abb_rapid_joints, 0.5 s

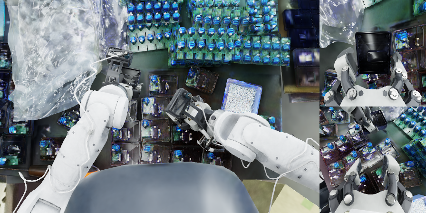R joints -60 -29 34 -125 -41 3 29, 353 -67 130, 47 67 -57, 82 -57 0, 49. L joints 68 -82 -57 -102 80 19 -79, 442 71 77, 48 -14 -87, -28 -96 0, 80. Camera 189 -17 1010, 18 -1 -98, -7 -100 0
T_ROB_R: MoveAbsJ [-60.5,-28.5,33.6,-125.2,-40.7,2.5,29.2], vmax, fine, tool0;
T_ROB_R: g_MoveTo 49.3;
T_ROB_L: MoveAbsJ [67.9,-82.2,-56.8,-102.4,80.3,18.7,-79.0], vmax, fine, tool0;
T_ROB_L: g_MoveTo 80.0;

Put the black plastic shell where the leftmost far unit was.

T_ROB_R: g_MoveTo 50.4;
T_ROB_L: MoveAbsJ [65.3,-83.7,-54.8,-92.4,78.0,19.0,-71.8], vmax, fine, tool0;
T_ROB_L: g_MoveTo 38.6;
